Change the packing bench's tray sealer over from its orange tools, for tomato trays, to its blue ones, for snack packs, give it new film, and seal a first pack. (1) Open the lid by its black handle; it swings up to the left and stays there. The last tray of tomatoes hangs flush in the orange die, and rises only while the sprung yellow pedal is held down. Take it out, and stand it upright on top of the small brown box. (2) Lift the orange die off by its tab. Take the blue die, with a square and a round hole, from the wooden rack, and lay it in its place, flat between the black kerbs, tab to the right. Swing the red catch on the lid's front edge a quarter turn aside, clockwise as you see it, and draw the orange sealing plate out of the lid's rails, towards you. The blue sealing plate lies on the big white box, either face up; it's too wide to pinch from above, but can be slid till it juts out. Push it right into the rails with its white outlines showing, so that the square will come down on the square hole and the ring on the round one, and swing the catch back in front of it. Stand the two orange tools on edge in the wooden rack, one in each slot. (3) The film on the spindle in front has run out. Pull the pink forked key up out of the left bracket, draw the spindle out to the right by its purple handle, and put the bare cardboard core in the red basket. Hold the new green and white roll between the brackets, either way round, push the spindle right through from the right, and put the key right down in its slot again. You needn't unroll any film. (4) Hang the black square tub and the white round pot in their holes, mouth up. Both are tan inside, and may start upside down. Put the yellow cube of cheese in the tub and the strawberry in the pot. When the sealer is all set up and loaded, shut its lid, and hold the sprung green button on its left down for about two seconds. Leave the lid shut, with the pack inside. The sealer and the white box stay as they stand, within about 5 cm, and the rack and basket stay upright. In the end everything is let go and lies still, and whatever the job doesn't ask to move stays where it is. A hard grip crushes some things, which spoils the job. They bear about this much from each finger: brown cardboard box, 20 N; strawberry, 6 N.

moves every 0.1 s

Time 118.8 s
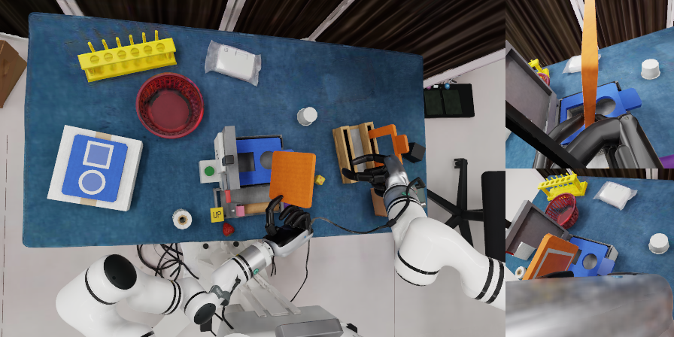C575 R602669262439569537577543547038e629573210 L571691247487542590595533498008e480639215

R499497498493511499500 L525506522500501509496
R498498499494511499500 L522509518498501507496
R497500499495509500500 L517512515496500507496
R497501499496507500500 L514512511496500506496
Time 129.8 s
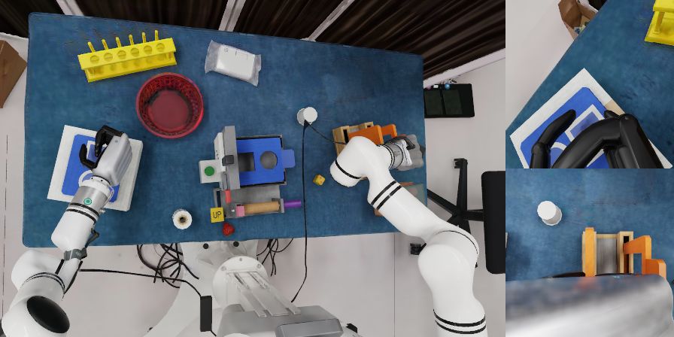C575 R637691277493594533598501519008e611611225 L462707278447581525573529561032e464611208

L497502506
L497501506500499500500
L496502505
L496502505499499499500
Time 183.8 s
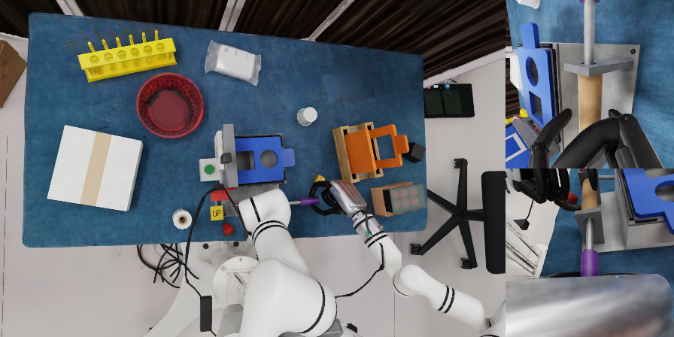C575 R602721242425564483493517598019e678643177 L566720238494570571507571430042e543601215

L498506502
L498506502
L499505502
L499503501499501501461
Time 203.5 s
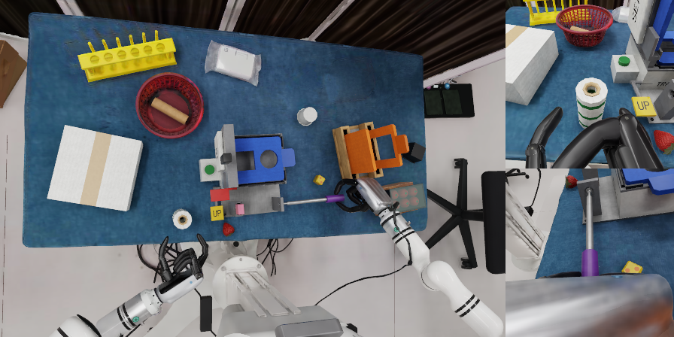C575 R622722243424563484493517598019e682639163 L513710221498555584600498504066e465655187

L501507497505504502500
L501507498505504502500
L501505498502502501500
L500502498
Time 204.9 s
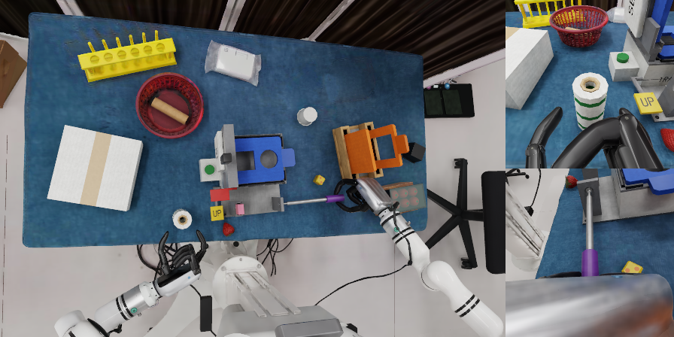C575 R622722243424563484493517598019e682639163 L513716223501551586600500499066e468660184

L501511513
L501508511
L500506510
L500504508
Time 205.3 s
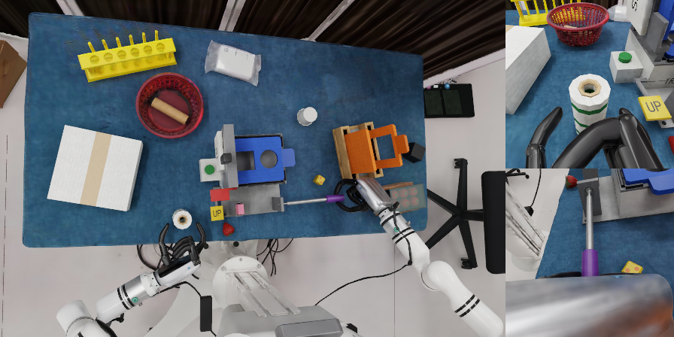C575 R622722243424563484493517598019e682639163 L513719227501551586600500499066e471663182

L500504507
L500504506
L500503507
L500503507
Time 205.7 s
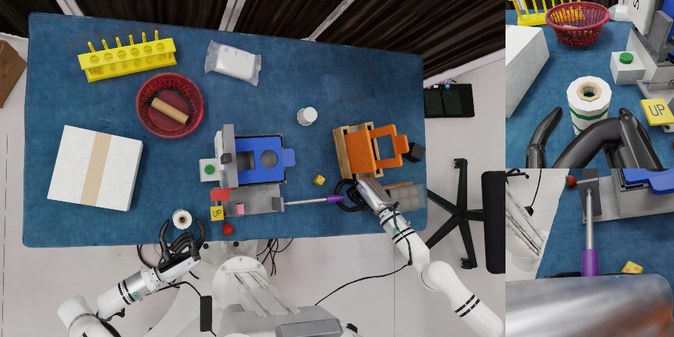C575 R622722243424563484493517598019e682639163 L513721230501551586600500499066e473665181

L500503506
L500502503501500500460
L500500501500500500460
L499499500500500500472e497498498
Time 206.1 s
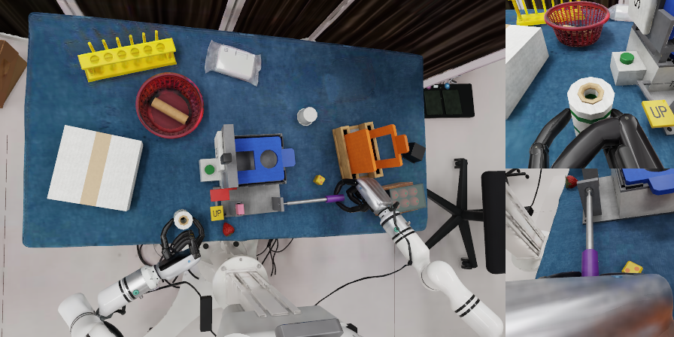C575 R622722243424563484493517598019e682639163 L514722231501550586600500499044e474666180

L499499501500500500480
L498500501501500501480
L500500500500500500480
hold
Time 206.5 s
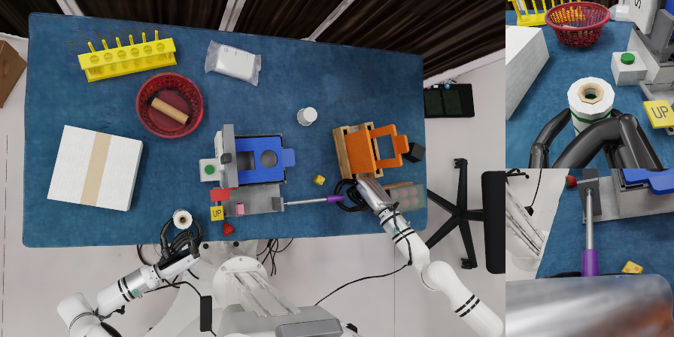C575 R622722243424563484493517598019e682639163 L513722231500550587600500499044e473666179

hold
hold
hold
hold
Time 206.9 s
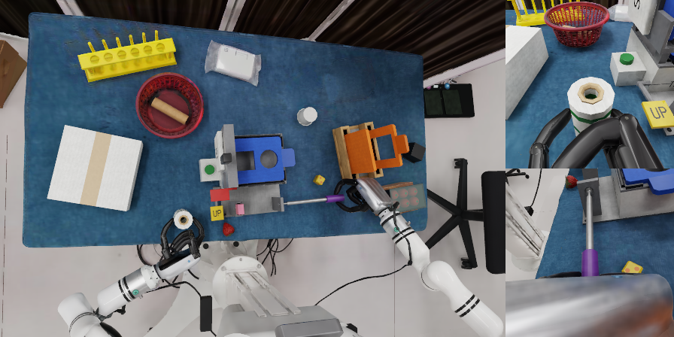C575 R622722243424563484493517598019e682639163 L513721231501550586600500499044e473666179

L502481502500502502490
L505461503499505504490
L510467509497510508490
L514485512497513512490
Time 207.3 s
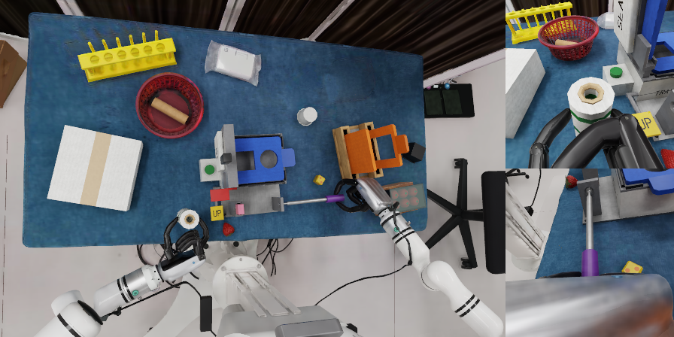C575 R622722243424563484493517598019e682639163 L517711232504552585599507490044e467649196

L517495510496514514490
L517494508495513515490
L517492506495511516490
L517490504495510517490
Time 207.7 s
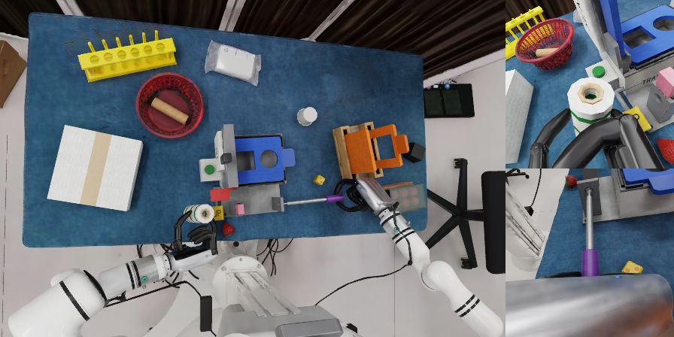C575 R622722243424563484493517598019e682639163 L523709235507559581594524475044e470634211

L516487503495508517490
L515485503495507517490
L515484502494506518490
L515484502494505518490
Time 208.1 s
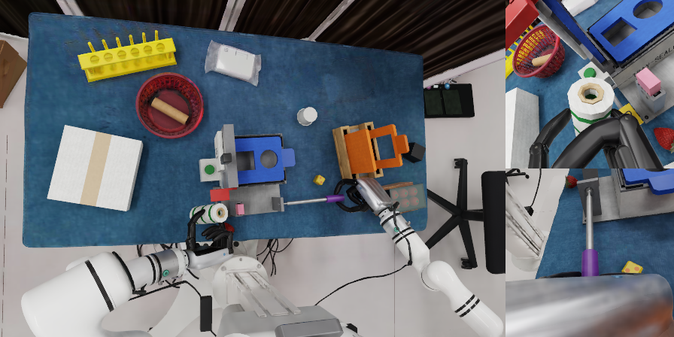C575 R622722243424563484493517598019e682639163 L530704235498568573581544461044e484609221

L515483502495505518490
L515483501495505518490
L516483501495506518490
L517484501495506518490
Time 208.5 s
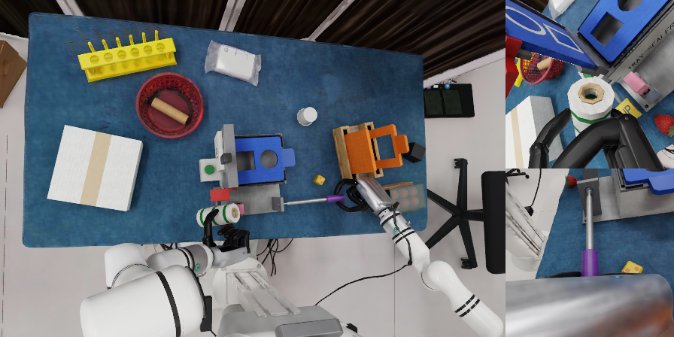C575 R622722243424563484493517598019e682639163 L536698235484573566566558452044e504587220

L519485502496506518490
L521486501497506518490
L523489501497506519490
L524492501496507519490
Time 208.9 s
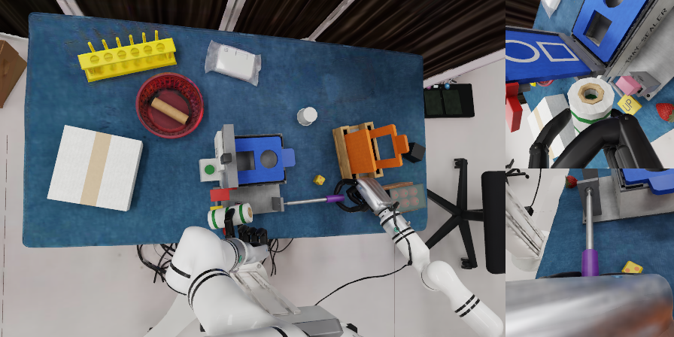C575 R622722243424563484493517598019e682639163 L544693235467572561547568444044e528575209

L528497503497508519490e557498467
L530502503498508519490e555510469
L534509504498508517490
L532514504498507515490
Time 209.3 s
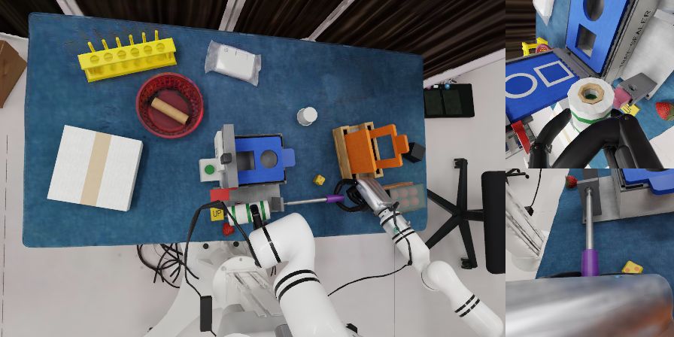C575 R622722243424563484493517598019e682639163 L556695236454566559527574439044e548579198

L524513503499506512490
L518512501499505510490
L515510502500504508490
L514509502500503506490
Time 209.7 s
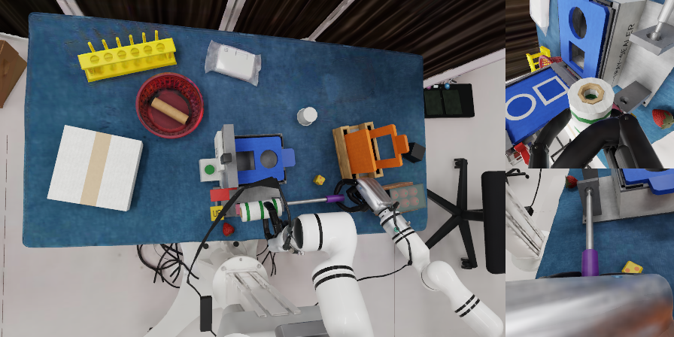C575 R622722243424563484493517598019e682639163 L563699237448560561515576437044e558588194

L510507502500502505490
L508506501500502505490
L506505501500502504490
L506504501500502503490
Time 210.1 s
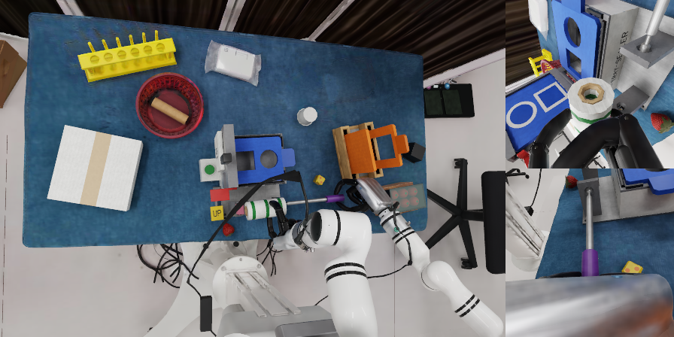C575 R622722243424563484493517598019e682639163 L567701238446558561510577436044e561593193

L505504501500501503490
L505504501500501503490
L505504501500501503490
L503503501
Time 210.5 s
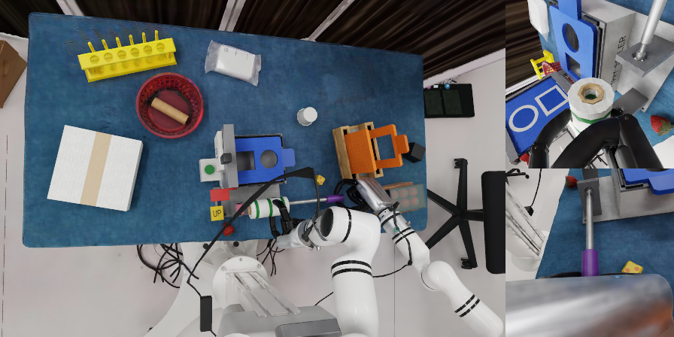C575 R622722243424563484493517598019e682639163 L569702238444556562506577436044e562597193

hold
hold
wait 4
L498509500500501501490
L497519500500502502490
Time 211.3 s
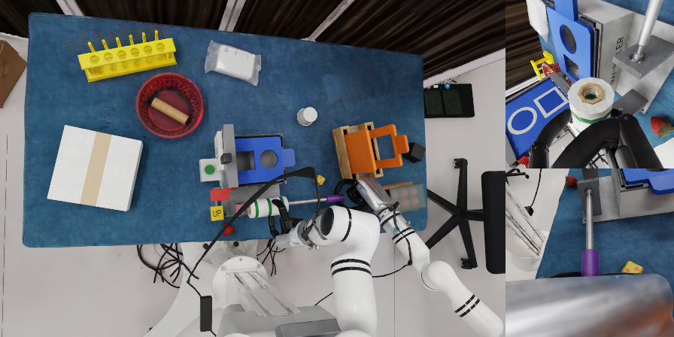C575 R622722243424563484493517598019e682639163 L569705239444555562505577436044e563599193

L498526499
L500524499
L501520500
L501512500
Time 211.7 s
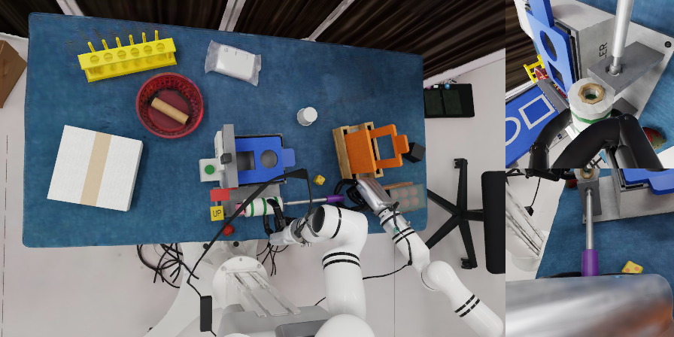C575 R622722243424563484493517598019e682639163 L568713239444554563503577436044e563605195

L501510499
L501510499
L501510500
L501508500
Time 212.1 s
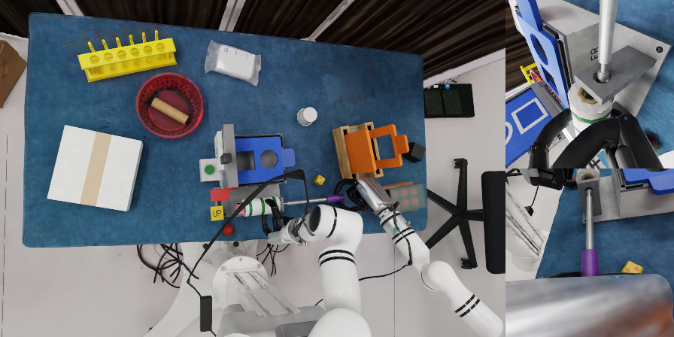C575 R622722243424563484493517598019e682639163 L568717239444554563503577436044e563608196

L501507500
L501507499
L501508499
L501507500
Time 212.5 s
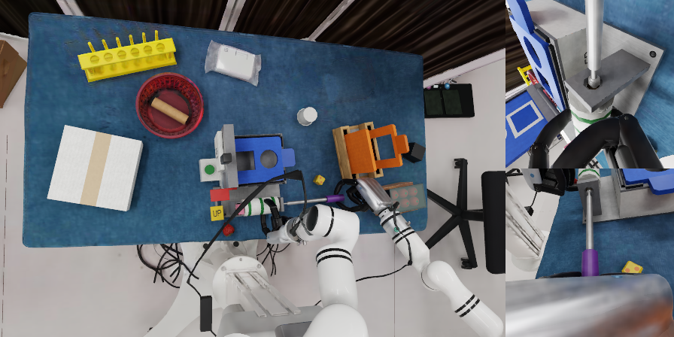C575 R622722243424563484493517598019e682639163 L568720238444554563503577436044e563610196

L501504500
hold
hold
hold
R496499499
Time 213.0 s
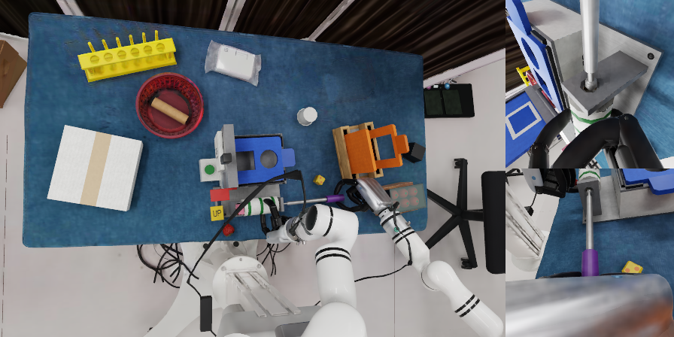C575 R622722243424563484493517598019e682639163 L568720239444554563503577436044e563610196

R492499499
R487499499
R486500499
R480500498
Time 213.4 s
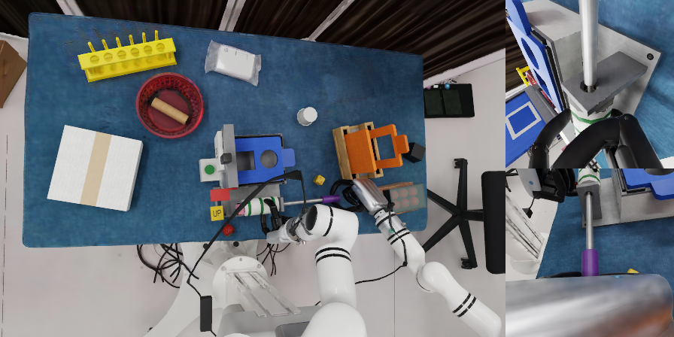C575 R619722243424563484493517598019e682639165 L568720239444554563503577436044e563610196

R474499497
R471498497
R471499497
R471499497
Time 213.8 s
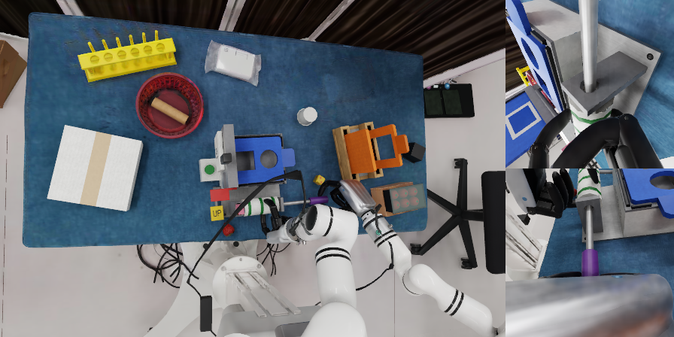C575 R608721242424563484493517598020e680641172 L568720238444554563503577436044e563610196

R471499497
R473499497 L500500500500500500523e497497505
R475499497e492507517 L500500500500500500523e497497505
R480498497e493505514 L506488492500499496515
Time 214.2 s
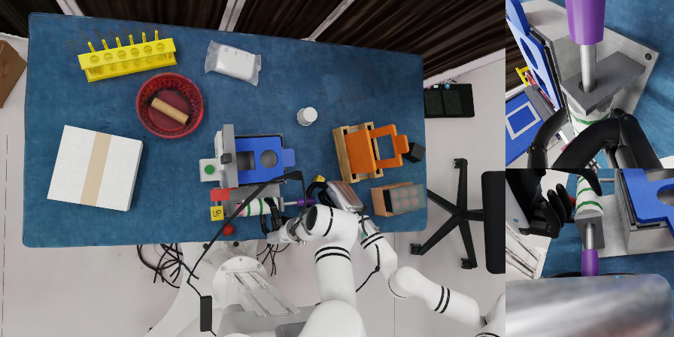C575 R599721241424563484494517598020e677645178 L569720238445555563504577436055e563608197

R486499498 L510477484500498493506
R492499499 L510480487500498494500
R491499499 L501482495501497491500
R490499499 L492481499501497486500
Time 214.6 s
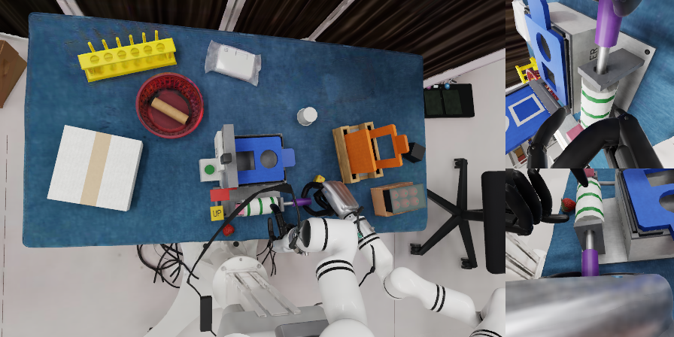C575 R596721241424563484494517598020e675646180 L570712234451561562514576437056e560597196

R491499498 L488479500501493483479
R495499499 L488481501502491482479
R497499499 L488485501503490483488
R498499499 L489487502503490483500
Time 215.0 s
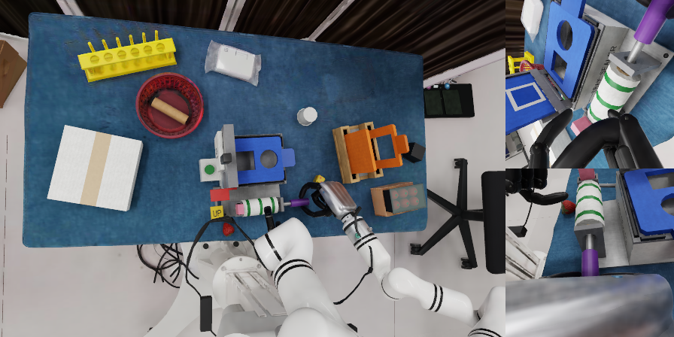C575 R595721241424563484493517598019e675647181 L566706235462569562538572442040e544584206

R498499499 L490490502503489483500
R498500499 L490493502503488484500
R498500499 L491495501503487484500
R498500499 L492496501502487484500
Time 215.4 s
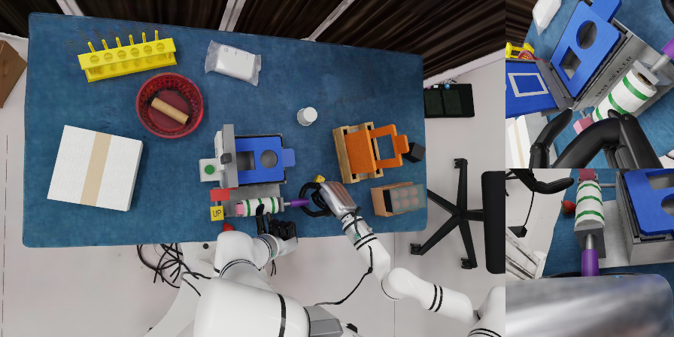C575 R595721241424563484493517598019e675647181 L563703237470571564557567453040e526584216

L493498500502486484500
L495498500504488484500
L495500497503488484500
L496500498503489484500
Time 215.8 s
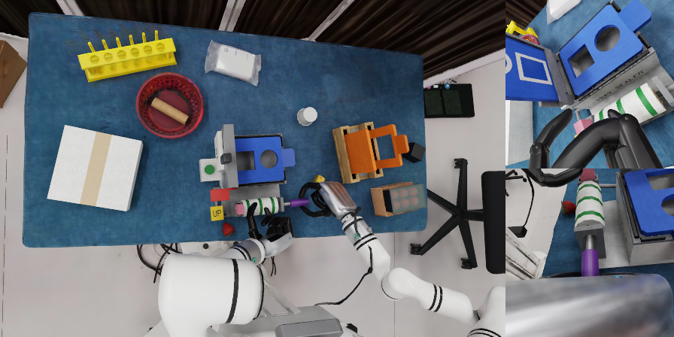C575 R595721241424563484493517598019e675647181 L559702239475572565579553471040e516596224

L496501498503489484500
L497501498503489483500e467548510
L497502496503489483500e466551505
L498500497504490482500
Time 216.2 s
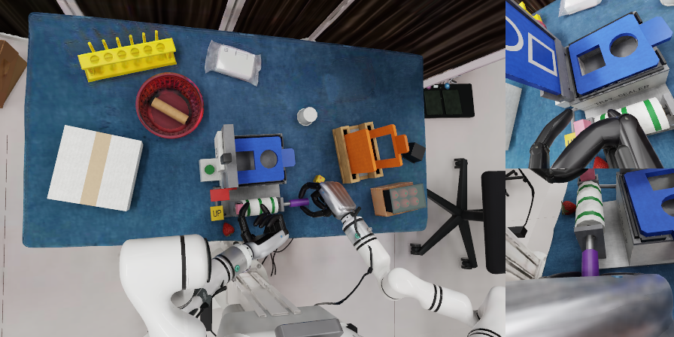C575 R595721241424563484493517598019e675647181 L556703240479571567591540486040e506613227

L498501496504490482500
L497501495504490482500
L495504491503491482500
L492506489502492482500
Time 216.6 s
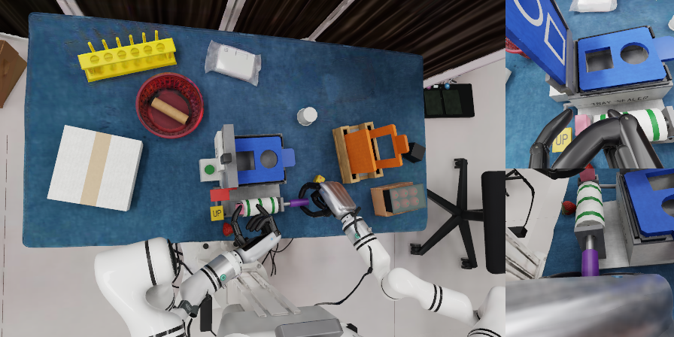C575 R595721241424563484493517598019e675647181 L552705239486571570599516503040e495636222

L493509491501495485500
L495510494501497488500
L497508496502498491500
L500504496501499494500
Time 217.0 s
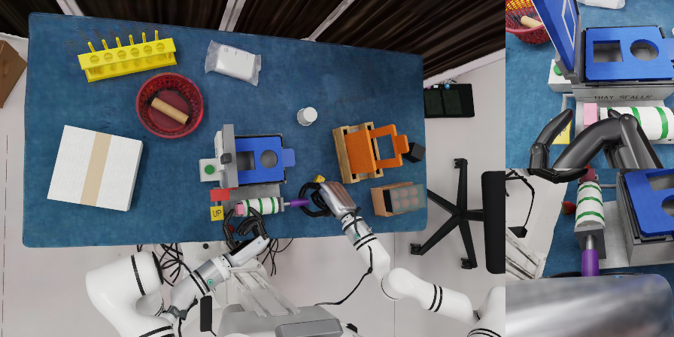C575 R595721241424563484493517598019e675647181 L549709237492570571600503508040e490647215

L502502499500499496500
L503502502499500497500
L503503503
L503503503
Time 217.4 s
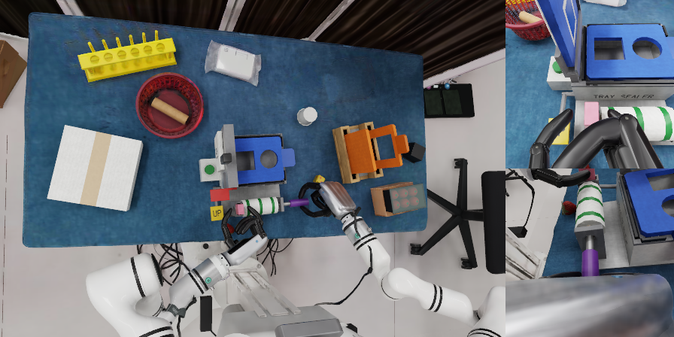C575 R595721241424563484493517598019e675647181 L549711238493571570600502508040e490649214

L504504502
L503504502
L503501501
L503499500500500498462
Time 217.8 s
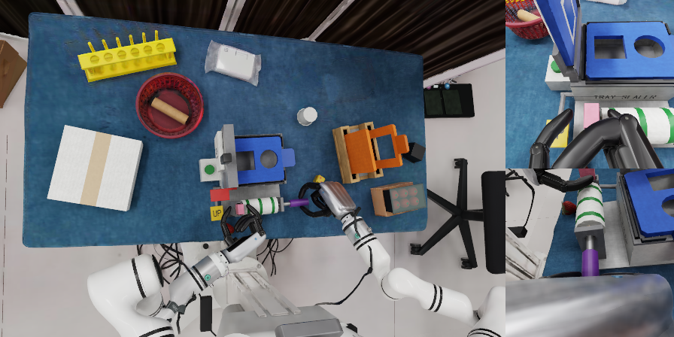C575 R595721241424563484493517598019e675647181 L549713238493571570600502509040e490650214

L504498499500500498462e494502497
L503498499500500498489
L503498499499501498489
L503498499499501498489
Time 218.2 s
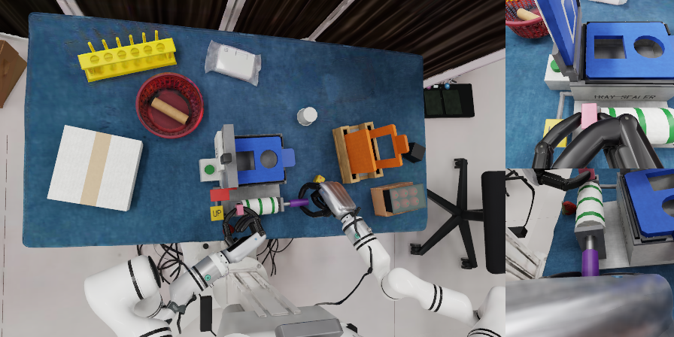C575 R594721241424563484493517598019e675647181 L549713238493571570600501509015e489650213

L503498499
L503498499
L503498499
L502498500
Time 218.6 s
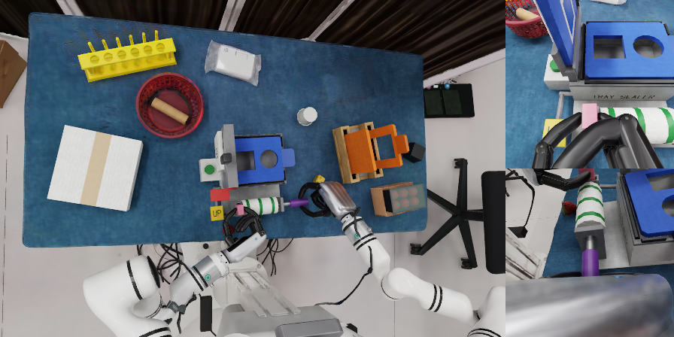C575 R594721241424563484493517598019e675647181 L549713238493571570600501509015e489650213

L502498500
L502498499
L501498500
L501499500
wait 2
L501493500
L501486500
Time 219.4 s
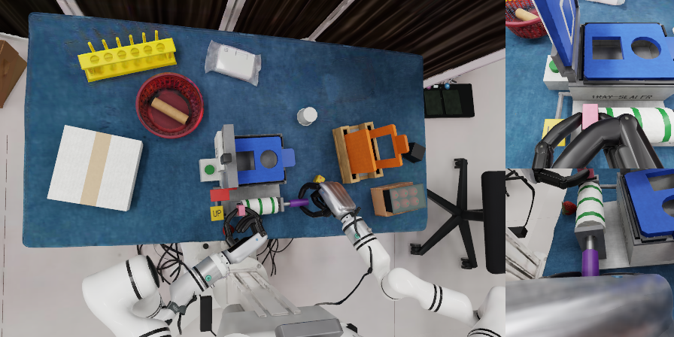C575 R594721241424563484493517598019e675647181 L549711238494571570600500508015e489649213

L500482501
L499483501
L499490501
L499497502
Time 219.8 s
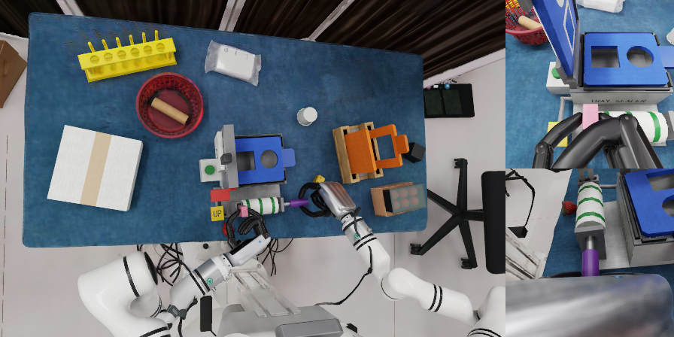C575 R594721241424563484493517598019e674647181 L550706238495571570600499508015e488646215

hold
R496499500
R492499500
R493500500
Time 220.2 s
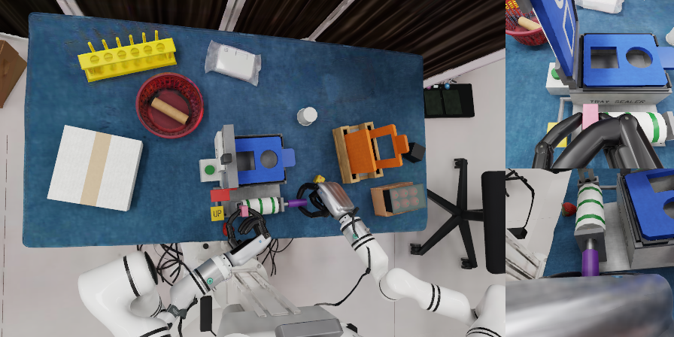C575 R593721240424563484493517598019e674648182 L550706238495571570600499508015e488646216

R494500500
R494499500 L497503500
R493499500 L497503500
R493499500 L498502500
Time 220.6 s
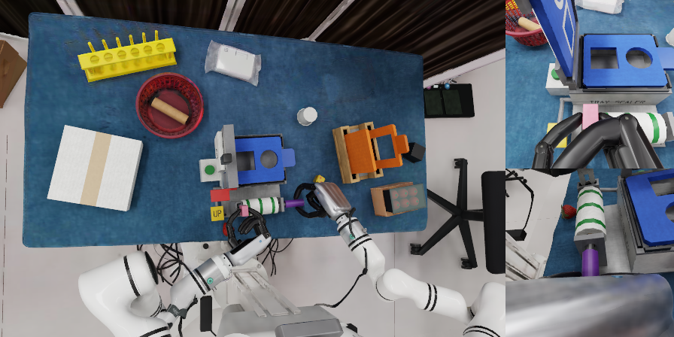C575 R591721240424563484493517598019e672649183 L550706238495571570600499508015e488646216

R492499500
R492499500
R495499500
R498499500
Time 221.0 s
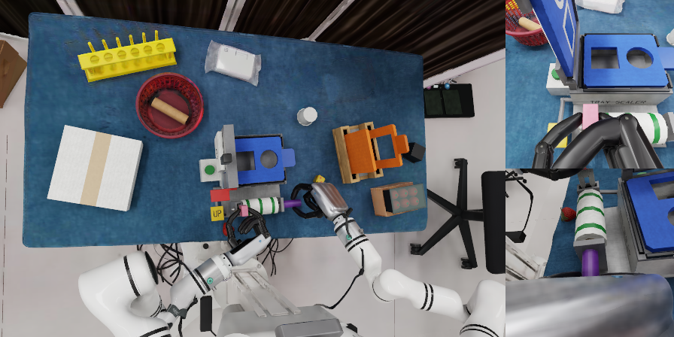C575 R589721240424563484493517598019e671651184 L550706238494571570600500508015e488646216

hold
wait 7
L500506500
L500510500
L501511499
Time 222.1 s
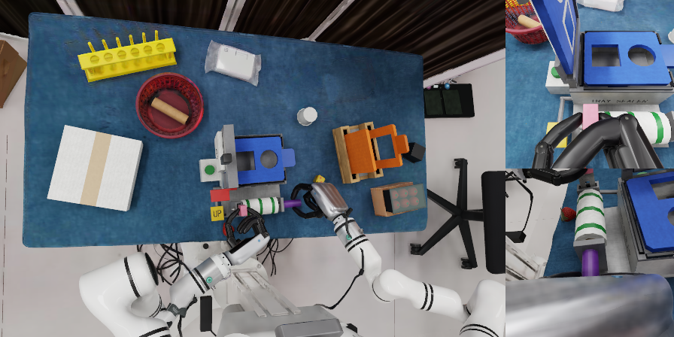C575 R589721240424563484493517598019e671651184 L549708238494571570600500508015e488647215

L500507500
L501505500
L501506500
L501507499
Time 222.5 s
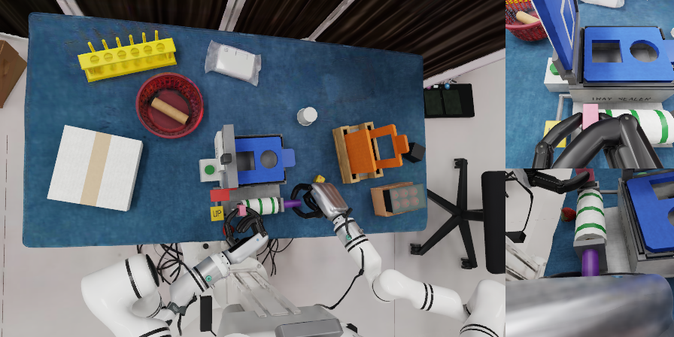C575 R589721240424563484493517598019e671651184 L549711238494571570600500508015e489649214

L501506499
L501506500
L501505500
L501502499
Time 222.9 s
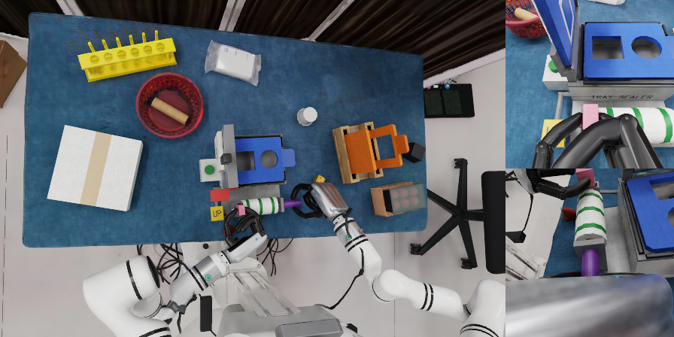C575 R589721240424563484493517598019e671651184 L549713238494571570600500508015e489650213

hold
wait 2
R499500500500500501528 L501500500500500500527
R499500500500500501528 L501500500501500500527
R500500500500500500520 L501500500501500500519
